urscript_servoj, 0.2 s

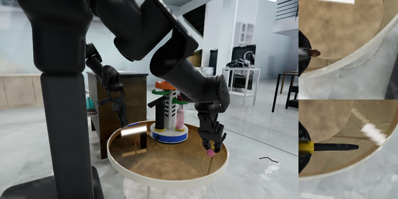R joints -31 -34 49 -59 -35 31 15, 514 -288 37, 45 24 -86, 48 -88 1, 20. L joints -29 53 -83 -102 -65 -3 -42, 261 156 32, 18 -20 -96, -26 93 -25, 13. Camera -2 -698 377, 44 87 -21, 89 -45 1
servoj([-0.5410, -0.5989, 0.8513, -1.0349, -0.6163, 0.5434, 0.2551]) # right
rq_move(202) # right
servoj([-0.4985, 0.9227, -1.4506, -1.7835, -1.1356, -0.0595, -0.7333]) # left
rq_move(220) # left

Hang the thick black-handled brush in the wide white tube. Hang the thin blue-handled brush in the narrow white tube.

servoj([-0.4796, -0.7177, 0.8411, -1.2291, -0.6233, 0.5080, 0.2462]) # right
rq_move(241) # right
servoj([-0.5548, 0.9839, -1.3942, -1.8537, -0.9883, -0.1346, -0.7593]) # left
rq_move(255) # left
